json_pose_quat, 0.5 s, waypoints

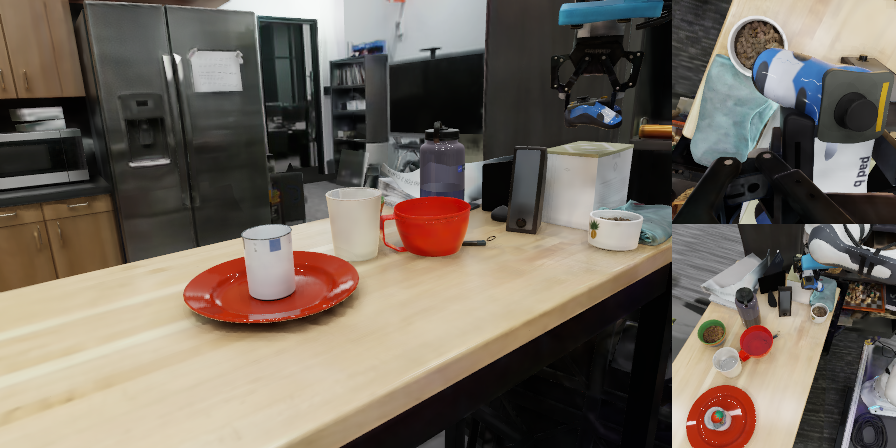R 442 -231 235, 3 0 -100, 91 42 3, 67. Camera 22 621 288, 79 -54 -28, -58 -82 -5
{"arm": {"position": [0.442, -0.231, 0.235], "rotation": [0.014, 0.537, 0.844, 0.006], "gripper": 0.067}}

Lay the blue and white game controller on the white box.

{"arm": {"position": [0.497, -0.344, 0.211], "rotation": [-0.002, 0.693, 0.721, -0.001], "gripper": 0.027}}
